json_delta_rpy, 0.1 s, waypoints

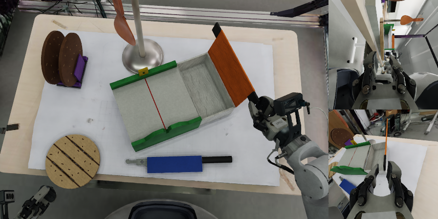R 469 -192 163, 79 53 -30, 47 -85 -24, 21. L 199 393 9, 88 -47 0, 0 0 100, 31. Camera 192 37 906, 31 2 -95, 8 -100 0

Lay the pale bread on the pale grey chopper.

{"right": {"position": {"x": -8.7, "y": -6.6, "z": 0.1}, "rotation": {"roll": 0.0, "pitch": -0.4, "yaw": -0.8}, "grip": 0.18}, "left": {"position": {"x": -0.5, "y": -0.3, "z": -0.6}, "rotation": {"roll": 0.1, "pitch": 0.2, "yaw": -0.5}, "grip": 0.24}}
